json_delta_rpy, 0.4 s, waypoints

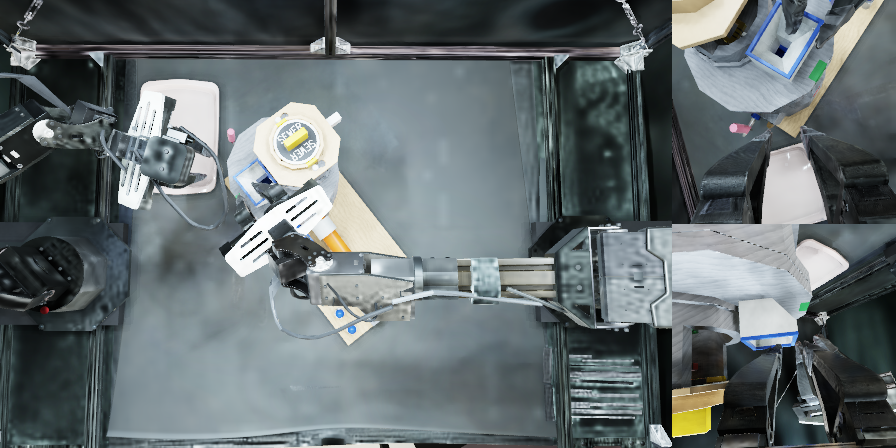R 113 117 217, 53 47 -71, -61 79 7, 17. L 161 193 199, -2 -56 -83, -95 27 -16, 24. Camera 7 6 846, 10 -2 -99, 0 -100 2

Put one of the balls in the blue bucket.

{"right": {"position": {"x": -45.2, "y": -110.4, "z": 89.8}, "rotation": {"roll": 7.6, "pitch": 18.0, "yaw": -3.4}, "grip": 0.30}, "left": {"position": {"x": -52.2, "y": -7.6, "z": -4.6}, "rotation": {"roll": 7.2, "pitch": -3.1, "yaw": -22.6}, "grip": 0.40}}
